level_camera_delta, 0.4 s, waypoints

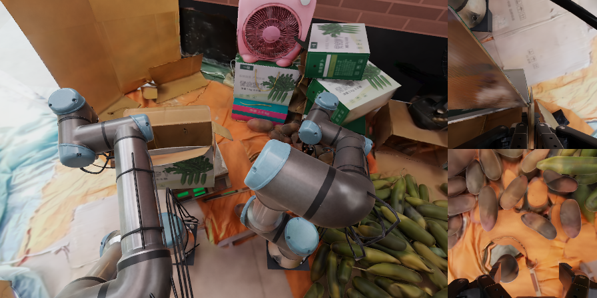R 364 900 582, -3 100 -2, 1 -2 -100, 79. L -384 742 461, 0 99 14, -100 0 -1, 9. Camera 1211, 2 84 54, 100 -2 0

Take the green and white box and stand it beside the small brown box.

R562611383500496507501 L353533430506497501491
